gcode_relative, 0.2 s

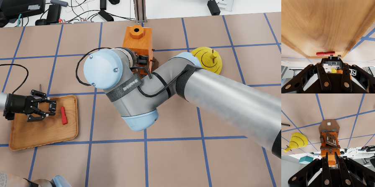R 562 32 265, 64 -12 -76, 20 98 1, 27. L 461 407 55, 9 -73 -68, 99 12 0, 58. Camera 166 -19 798, 42 4 -91, -3 -100 -5

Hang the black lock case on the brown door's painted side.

T1 G91 G1 X0.0 Y0.0 Z0.0 A0.0 B0.0 C0.0 S27.1
T2 G91 G1 X-0.6 Y0.4 Z-0.5 A0.0 B0.0 C0.0 S17.2
